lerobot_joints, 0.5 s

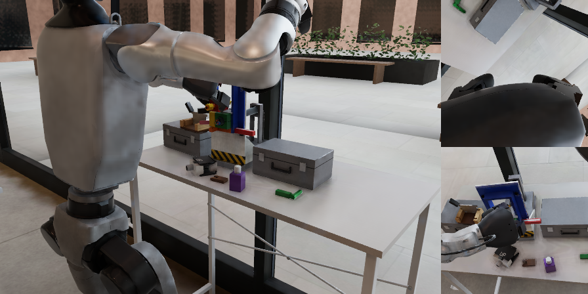R joints -36 -82 -4 -6 -22 -16 16, 344 -220 396, 60 9 -80, 54 69 48, 52, tips -27 55 130, -29 117 127, -56 47 56. L joints -64 39 -72 -16 77 8 -23, 325 -1 193, 70 24 -67, 19 -97 -15, 29, tips 11 59 125, 9 94 130, 44 34 51. Camera -389 -638 381, 72 62 -30, 65 -76 0
{"right_j1.pos": -36.4, "right_j2.pos": -81.5, "right_j3.pos": -4.0, "right_j4.pos": -6.0, "right_j5.pos": -21.6, "right_j6.pos": -15.5, "right_j7.pos": 16.0, "right_grip.pos": 55, "right_thumb_x.pos": -27.3, "right_thumb_y.pos": 54.8, "right_thumb_z.pos": 129.8, "right_index_x.pos": -29.0, "right_index_y.pos": 116.7, "right_index_z.pos": 127.0, "right_middle_x.pos": -56.3, "right_middle_y.pos": 47.2, "right_middle_z.pos": 56.0, "left_j1.pos": -64.3, "left_j2.pos": 38.7, "left_j3.pos": -72.2, "left_j4.pos": -15.9, "left_j5.pos": 77.1, "left_j6.pos": 8.0, "left_j7.pos": -23.2, "left_grip.pos": 30, "left_thumb_x.pos": 11.1, "left_thumb_y.pos": 59.2, "left_thumb_z.pos": 125.3, "left_index_x.pos": 9.4, "left_index_y.pos": 94.2, "left_index_z.pos": 130.2, "left_middle_x.pos": 43.8, "left_middle_y.pos": 34.1, "left_middle_z.pos": 51.4}

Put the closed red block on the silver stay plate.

{"right_j1.pos": -36.4, "right_j2.pos": -81.5, "right_j3.pos": -4.0, "right_j4.pos": -6.0, "right_j5.pos": -21.6, "right_j6.pos": -15.5, "right_j7.pos": 16.0, "right_grip.pos": 61, "right_thumb_x.pos": -27.2, "right_thumb_y.pos": 55.1, "right_thumb_z.pos": 129.8, "right_index_x.pos": -29.0, "right_index_y.pos": 116.7, "right_index_z.pos": 127.0, "right_middle_x.pos": -56.3, "right_middle_y.pos": 47.2, "right_middle_z.pos": 56.0, "left_j1.pos": -66.0, "left_j2.pos": 37.6, "left_j3.pos": -71.5, "left_j4.pos": -9.5, "left_j5.pos": 74.7, "left_j6.pos": 6.0, "left_j7.pos": -18.9, "left_grip.pos": 0, "left_thumb_x.pos": 11.1, "left_thumb_y.pos": 59.1, "left_thumb_z.pos": 125.3, "left_index_x.pos": 9.5, "left_index_y.pos": 94.4, "left_index_z.pos": 130.3, "left_middle_x.pos": 43.8, "left_middle_y.pos": 34.1, "left_middle_z.pos": 51.4}
